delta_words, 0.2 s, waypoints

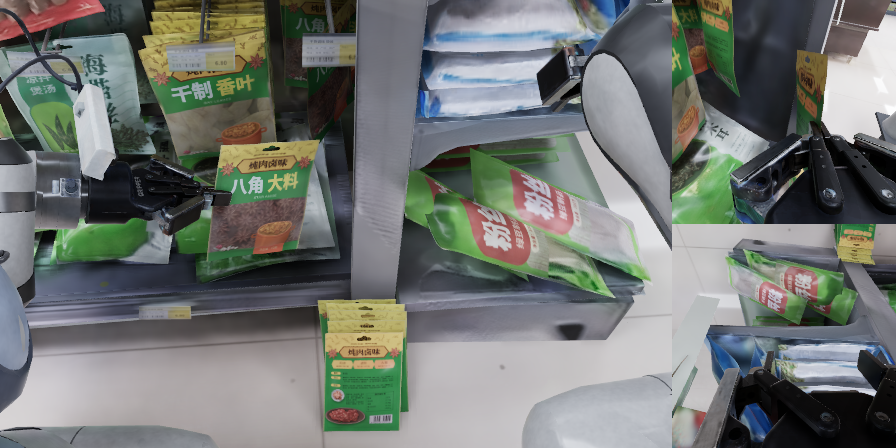R 261 463 528, -2 88 47, -99 4 -12, 88. L -147 666 574, 89 36 27, 34 -15 -93, 4. Camera 1130, 0 78 62, 100 0 0

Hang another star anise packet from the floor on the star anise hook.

L right 21 up 27 away 57 tipnear 4 ccw 13 close 4
